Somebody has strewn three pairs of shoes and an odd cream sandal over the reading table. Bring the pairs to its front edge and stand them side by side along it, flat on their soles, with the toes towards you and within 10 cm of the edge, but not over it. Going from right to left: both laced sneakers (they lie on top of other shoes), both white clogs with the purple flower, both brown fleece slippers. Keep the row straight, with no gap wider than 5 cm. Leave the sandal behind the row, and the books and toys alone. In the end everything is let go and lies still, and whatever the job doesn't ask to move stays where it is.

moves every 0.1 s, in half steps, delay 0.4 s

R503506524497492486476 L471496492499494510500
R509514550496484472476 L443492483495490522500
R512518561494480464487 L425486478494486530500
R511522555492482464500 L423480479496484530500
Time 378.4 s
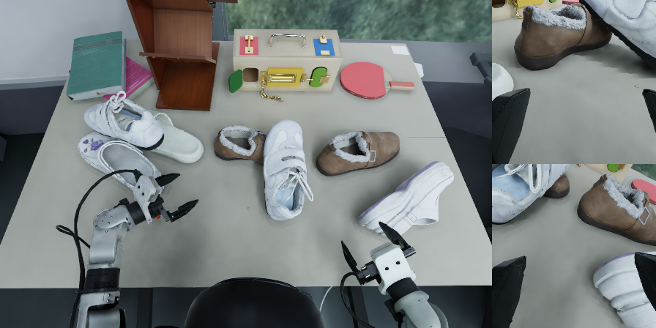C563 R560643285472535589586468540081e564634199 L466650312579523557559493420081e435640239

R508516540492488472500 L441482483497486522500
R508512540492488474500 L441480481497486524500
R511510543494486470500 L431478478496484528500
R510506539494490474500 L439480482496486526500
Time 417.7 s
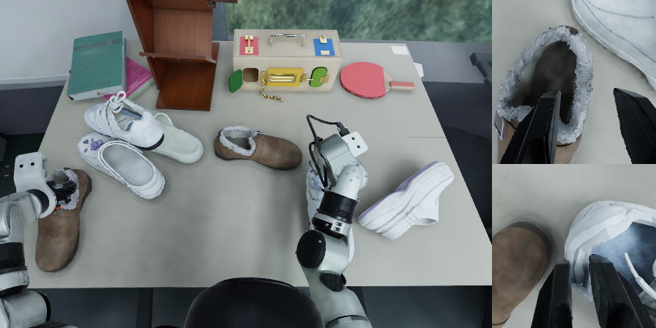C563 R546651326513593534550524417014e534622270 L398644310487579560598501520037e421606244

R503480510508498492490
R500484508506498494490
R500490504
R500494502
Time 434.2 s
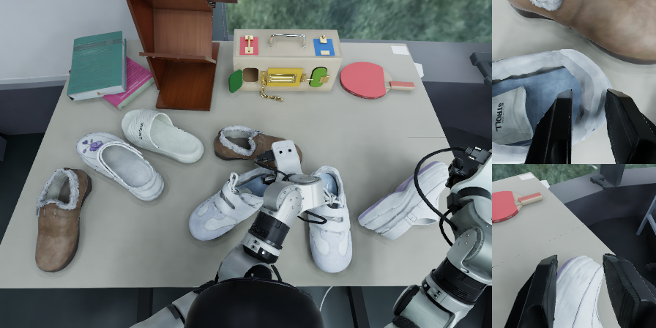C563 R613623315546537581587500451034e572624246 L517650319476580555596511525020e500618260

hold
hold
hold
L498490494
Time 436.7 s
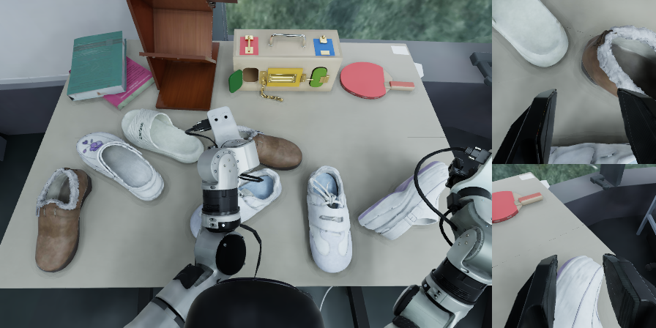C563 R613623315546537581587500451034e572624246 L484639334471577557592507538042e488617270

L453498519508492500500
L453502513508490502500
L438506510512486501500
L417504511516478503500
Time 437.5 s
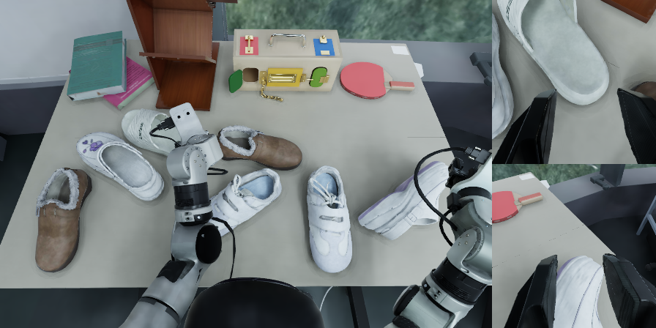C563 R613623315546537581587500451034e572624246 L463643340463572559587503550042e478621273

L435496488520476507500
L439496486518476507500e497522486
L449498491516480505500
L455504493512484503500
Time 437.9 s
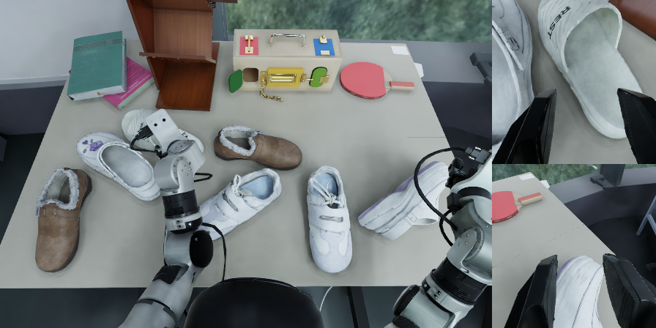C563 R613623315546537581587500451034e572624246 L450645340453564560578499562042e474626271

L462508494510488503500
L470506494508490504500
L474506496506490502500
L478504495506492502500
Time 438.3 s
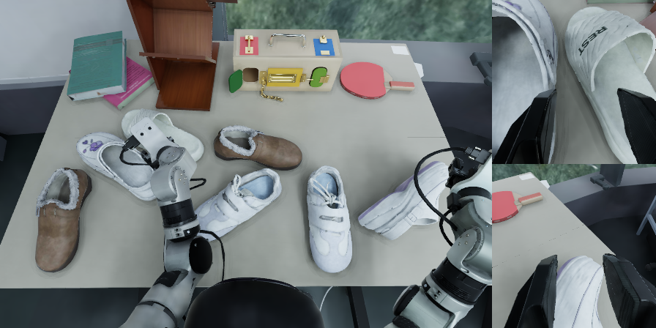C563 R613623315546537581587500451034e572624246 L441646338443557560570495571042e473630269

L478506495504492502500
L478504495504494502500
L478504497504494502500
L484504497502494502500
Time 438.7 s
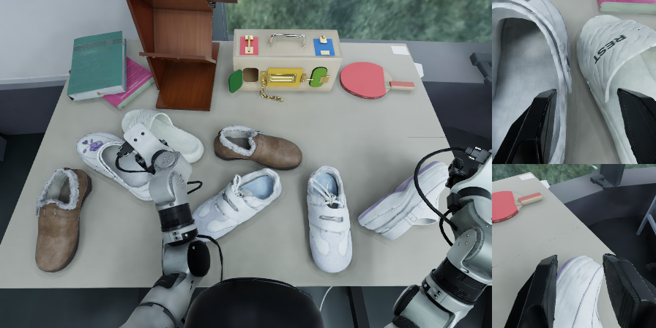C563 R613623315546537581587500451034e572624246 L437647337440554559566493575042e472632268

L490502499
L492500496
L494500498
L494498498
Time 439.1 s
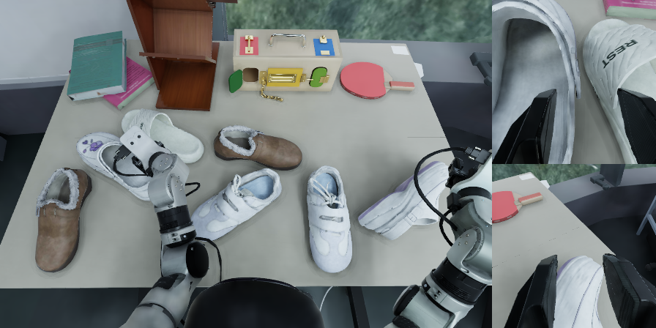C563 R613623315546537581587500451034e572624246 L434648337438552558564491576042e471633267

L494498498
L494498498
L496498498
hold
hold
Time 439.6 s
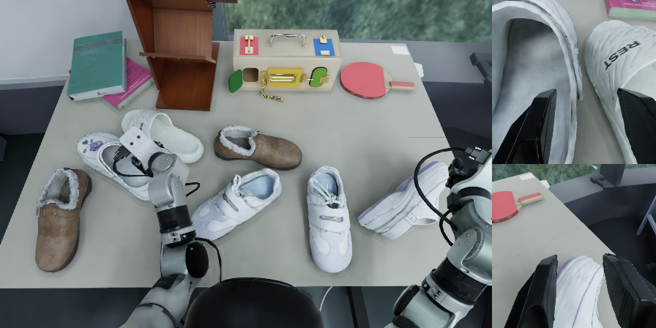C563 R613623315546537581587500451034e572624246 L434649337437552558563491577042e471633267

hold
L484512505502500502500
L471524512
L475528514
L487528513
L493524512
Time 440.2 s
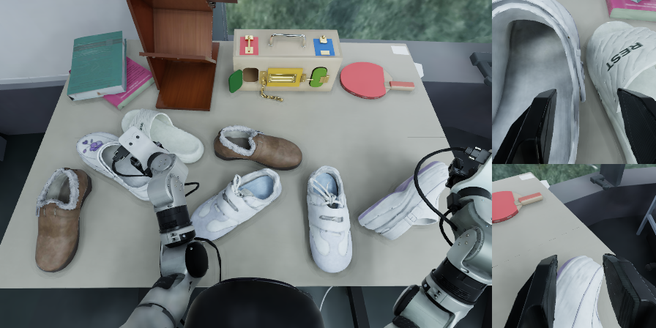C563 R613623315546537581587500451034e572624246 L433649336436551558563491577042e471633267

L493522512
L495512512
L499506510
L500502506502500500460
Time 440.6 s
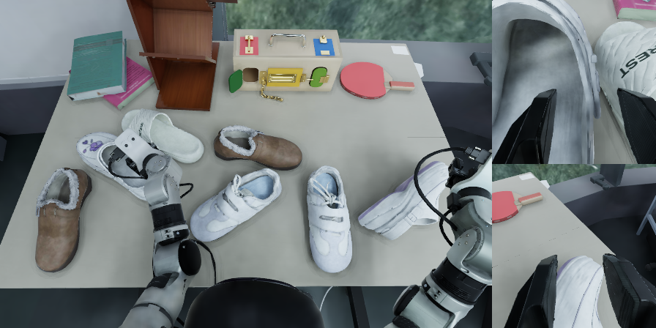C563 R613623315546537581587500451034e572624246 L429653338435551557563492578042e467633268

L502500504502500500460
L502496504504500500473
L502496504502500500486
L500496504502500500486
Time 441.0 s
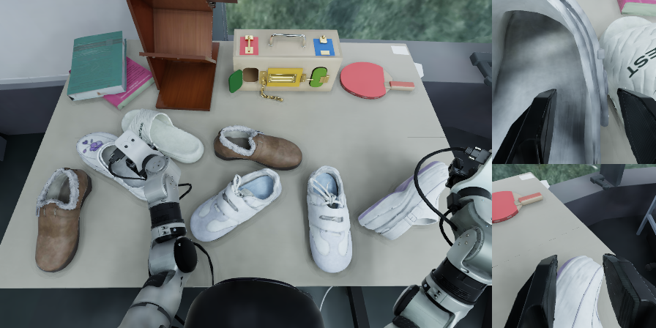C563 R613623315546537581587500451034e572624246 L427656339435551557563492578035e466632268

L500496502502500500486
L500478502
L498462502
L482440505504504504490
